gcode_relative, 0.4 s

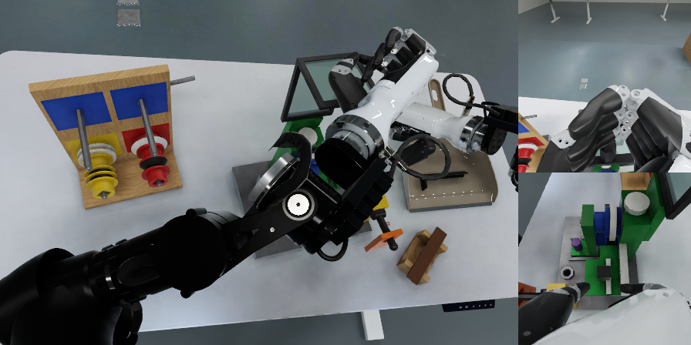R 446 -150 180, -12 63 -77, 98 19 0, 34, tips -34 97 197, -38 155 216, -44 110 161, -64 116 153, -85 122 146. L 466 -20 401, 88 11 -46, 12 -99 0, 0, tips 41 119 192, 43 156 203, 46 120 151, 68 124 144, 89 128 137. Camera 146 195 762, 39 -19 -90, -7 -98 18

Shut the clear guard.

T1 G91 G1 X0.0 Y0.0 Z0.0 A0.0 B0.0 C0.0 S38.0
T2 G91 G1 X5.1 Y0.7 Z-1.7 A-0.4 B0.2 C0.0 S0.0
